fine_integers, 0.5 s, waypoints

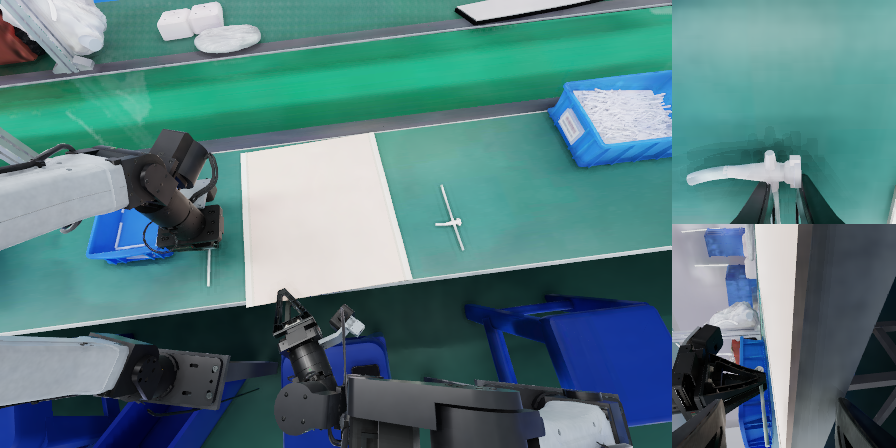R 137 115 8, 87 48 -14, -12 -6 -99, 55. L 233 281 22, 1 2 -100, 22 -98 -2, 14. Camera 49 -4 556, 41 8 -91, 9 -100 -5
13671,11533,793,-15262,9019,-7799,5465,23271,28115,2156,-31058,-3394,-223,1386

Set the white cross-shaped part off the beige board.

14164,11577,988,-15113,9147,-7847,5484,23652,28007,1790,-31336,-3253,-478,0
